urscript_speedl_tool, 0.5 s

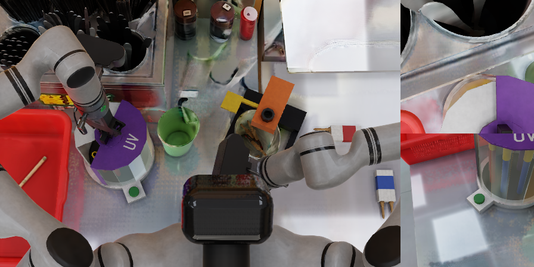R 33 1097 253, -48 88 4, 26 10 96, 0. L -193 1041 366, 0 100 0, 93 0 -37, 12. Camera 1220, 0 95 33, 100 0 0

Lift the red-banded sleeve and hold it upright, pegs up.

speedl(in_tool([-0.085, 0.035, -0.064, -0.02, -0.13, -0.08]), a=5) # right
rq_move(100) # right
speedl(in_tool([0.001, 0.000, 0.000, 0.01, -0.01, -1.02]), a=5) # left
rq_move(255) # left
